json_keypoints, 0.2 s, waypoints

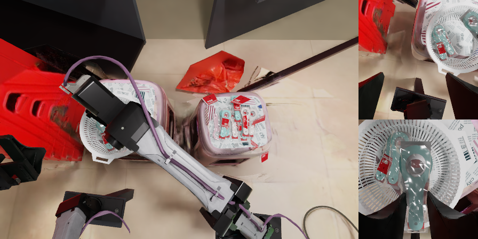R 293 194 259, 32 55 -77, 86 -50 0, 27. L 155 337 392, 73 19 -66, 25 -97 1, 87. Camera 156 -13 806, 27 3 -96, 11 -99 0
{"right": {"points": [254.7, 128.8, 352.0, 272.7, 206.0, 259.0, 313.1, 182.6, 259.0]}, "left": {"points": [67.7, 314.5, 471.0, 169.0, 285.4, 392.6, 141.8, 388.9, 392.0]}}

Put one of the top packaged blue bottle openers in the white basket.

{"right": {"points": [254.2, 130.2, 344.7, 284.3, 200.9, 251.9, 301.6, 190.7, 251.9]}, "left": {"points": [68.1, 314.2, 470.3, 168.9, 285.2, 391.2, 141.8, 388.7, 391.1]}}
